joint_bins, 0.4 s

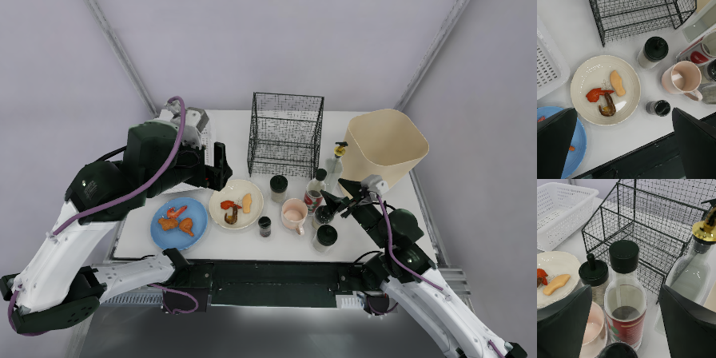R joints 34 17 18 2 -1 0, 209 -161 243, 82 56 7, 56 -83 0, 61. L joints -44 58 88 -64 -13 -19, 196 154 360, 75 -39 -54, -37 -92 14, 86. Camera -123 10 837, 51 2 -86, 2 -100 -1

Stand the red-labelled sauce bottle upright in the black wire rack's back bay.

131 182 120 194 131 128 178 128 128 128 128 128 128 255
